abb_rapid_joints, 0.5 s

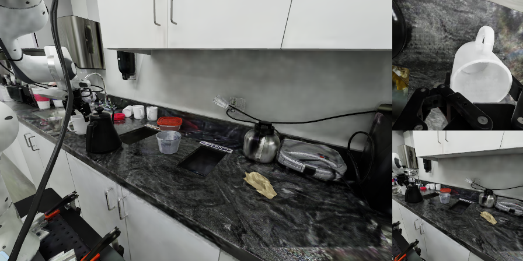R joints 31 14 18 -123 -14 144 42, 404 443 93, 14 4 -99, -26 96 0, 80. Camera 25 -483 384, 81 47 -36, 52 -85 6
MoveAbsJ [30.7,13.6,18.0,-123.4,-14.3,143.7,41.8], vmax, fine, tool0;
g_MoveTo 79.7;

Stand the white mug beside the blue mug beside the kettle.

MoveAbsJ [31.2,16.5,17.3,-123.1,-16.2,145.9,43.2], vmax, fine, tool0;
g_MoveTo 89.6;
